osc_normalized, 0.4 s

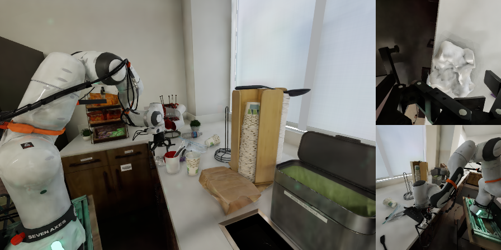R 520 319 54, 0 0 -100, 98 -18 0, 88. Camera 138 -567 512, 55 79 -27, 81 -58 -6

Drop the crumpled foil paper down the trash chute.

[0.002, -0.005, -0.088, 0.000, 0.000, 0.000, -1.00]
